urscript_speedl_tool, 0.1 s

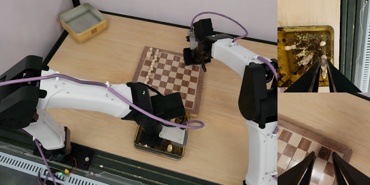R 225 681 587, -6 87 49, 99 0 13, 41. L 69 650 218, 29 95 -8, -27 0 -96, 13. Camera 725, 0 85 52, 100 0 0

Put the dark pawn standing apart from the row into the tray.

speedl(in_tool([-0.002, -0.004, -0.004, 0.00, 0.00, 0.00]), a=5) # right
rq_move(131) # right
speedl(in_tool([0.000, 0.000, 0.000, 0.00, 0.00, 0.00]), a=5) # left
rq_move(255) # left
